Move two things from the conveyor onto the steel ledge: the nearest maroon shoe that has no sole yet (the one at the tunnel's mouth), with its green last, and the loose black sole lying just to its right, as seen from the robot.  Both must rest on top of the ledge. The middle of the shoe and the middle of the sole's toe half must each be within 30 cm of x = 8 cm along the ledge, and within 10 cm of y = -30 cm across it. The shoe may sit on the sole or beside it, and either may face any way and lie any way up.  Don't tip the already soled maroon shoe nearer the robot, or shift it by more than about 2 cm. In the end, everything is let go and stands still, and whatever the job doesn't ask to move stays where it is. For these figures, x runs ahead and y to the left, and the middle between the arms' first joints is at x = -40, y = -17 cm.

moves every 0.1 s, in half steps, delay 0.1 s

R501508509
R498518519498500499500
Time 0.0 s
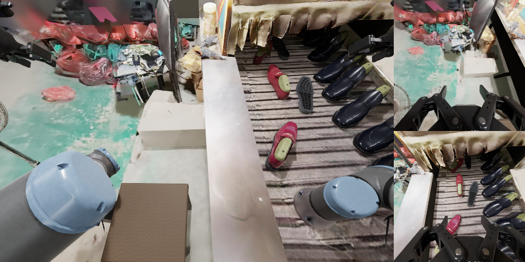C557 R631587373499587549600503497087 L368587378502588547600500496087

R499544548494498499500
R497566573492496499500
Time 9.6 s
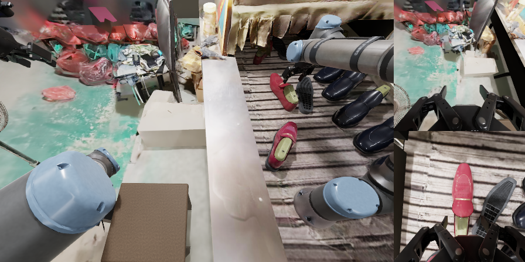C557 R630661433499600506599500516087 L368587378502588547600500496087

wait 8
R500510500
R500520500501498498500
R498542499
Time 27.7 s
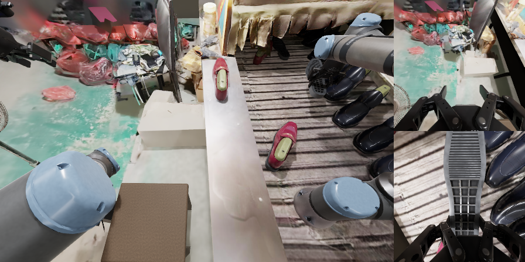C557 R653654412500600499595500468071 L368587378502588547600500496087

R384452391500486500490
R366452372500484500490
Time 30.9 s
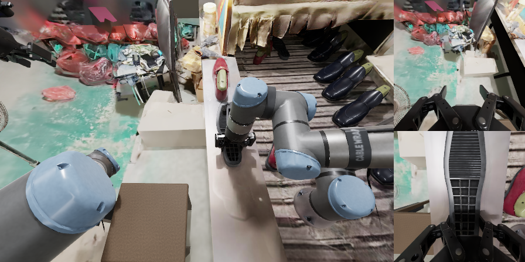C557 R533652325500600500600500501071 L368587378502588547600500496087

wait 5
R502502501500500500516
R502500501500500500516
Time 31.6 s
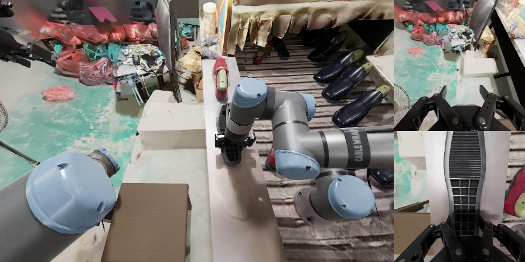C557 R533652325500600500600500501071 L368587378502588547600500496087

R500496500500500500516
R500492500500500500516
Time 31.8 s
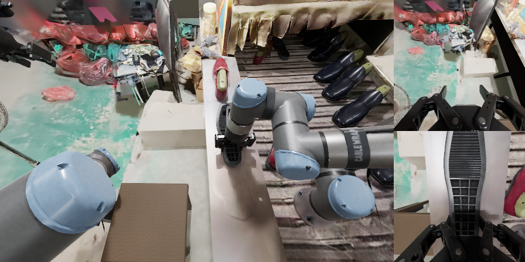C557 R533652325500600500600500501071 L368587378502588547600500496087

R500480500500500500516
R500470500
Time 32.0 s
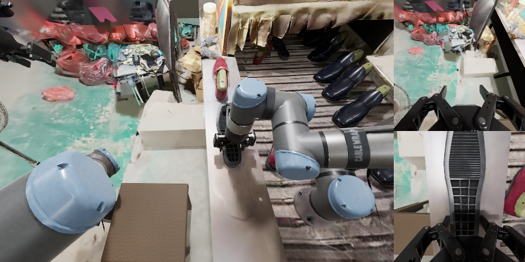C557 R533652325500600500600500501085 L368587378502588547600500496087

R500436500
R500408500
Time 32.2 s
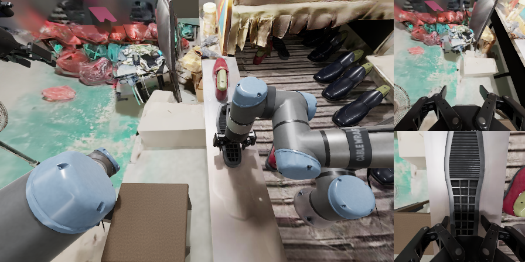C557 R533651325500600500600500501086 L368587378502588547600500496087

R500384500
R500368500
